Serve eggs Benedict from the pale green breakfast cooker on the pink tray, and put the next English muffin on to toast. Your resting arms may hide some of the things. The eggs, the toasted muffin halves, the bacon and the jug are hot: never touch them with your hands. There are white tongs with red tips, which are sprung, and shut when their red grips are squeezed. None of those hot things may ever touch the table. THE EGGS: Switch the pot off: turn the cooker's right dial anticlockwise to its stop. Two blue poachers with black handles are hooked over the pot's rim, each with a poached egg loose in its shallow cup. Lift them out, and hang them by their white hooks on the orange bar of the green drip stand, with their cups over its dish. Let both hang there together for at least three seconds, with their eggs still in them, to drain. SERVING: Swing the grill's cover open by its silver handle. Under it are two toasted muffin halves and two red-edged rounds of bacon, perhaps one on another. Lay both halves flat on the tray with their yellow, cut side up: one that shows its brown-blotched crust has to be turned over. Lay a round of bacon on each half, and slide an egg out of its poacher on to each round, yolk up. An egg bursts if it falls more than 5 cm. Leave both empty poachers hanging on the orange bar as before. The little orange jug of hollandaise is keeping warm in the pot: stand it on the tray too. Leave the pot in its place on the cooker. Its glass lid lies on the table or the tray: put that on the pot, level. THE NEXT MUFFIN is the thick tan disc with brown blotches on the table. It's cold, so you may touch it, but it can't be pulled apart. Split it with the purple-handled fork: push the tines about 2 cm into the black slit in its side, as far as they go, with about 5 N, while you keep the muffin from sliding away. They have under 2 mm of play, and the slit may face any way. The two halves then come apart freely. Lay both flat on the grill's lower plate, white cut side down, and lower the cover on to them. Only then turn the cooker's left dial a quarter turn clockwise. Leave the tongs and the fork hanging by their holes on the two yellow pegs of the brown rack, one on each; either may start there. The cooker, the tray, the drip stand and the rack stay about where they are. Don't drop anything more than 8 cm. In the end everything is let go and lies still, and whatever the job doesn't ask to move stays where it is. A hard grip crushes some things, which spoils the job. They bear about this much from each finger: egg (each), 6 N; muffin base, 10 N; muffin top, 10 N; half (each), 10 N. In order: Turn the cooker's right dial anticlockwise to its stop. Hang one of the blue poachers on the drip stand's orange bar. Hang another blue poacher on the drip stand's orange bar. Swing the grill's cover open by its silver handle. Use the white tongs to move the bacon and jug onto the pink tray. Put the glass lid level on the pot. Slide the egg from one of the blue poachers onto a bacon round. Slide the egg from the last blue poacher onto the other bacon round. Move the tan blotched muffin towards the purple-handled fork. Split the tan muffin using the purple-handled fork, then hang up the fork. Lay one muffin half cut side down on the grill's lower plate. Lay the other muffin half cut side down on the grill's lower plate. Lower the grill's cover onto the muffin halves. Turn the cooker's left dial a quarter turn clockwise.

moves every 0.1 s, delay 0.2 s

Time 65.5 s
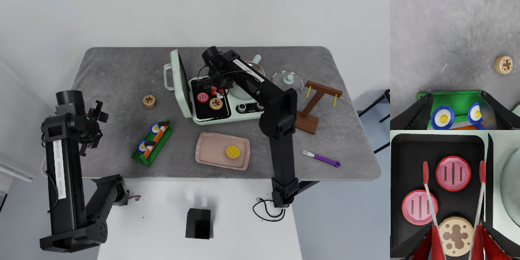C561 R521689403497593535599498514047 L419665342491587549534457584045

R500513500
R500507500
R500504499
R500500500500500501471
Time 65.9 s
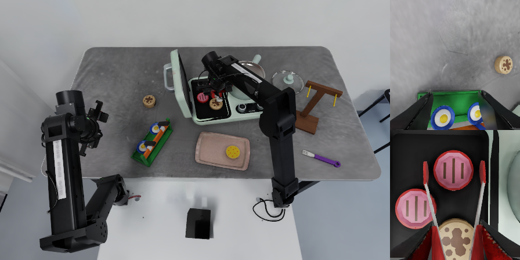C561 R521694403497594535599498514047 L419665342491587549534457584045

R500500499499500501471
R501500499499500501479
R501500499499500501479
R501500499499500500479
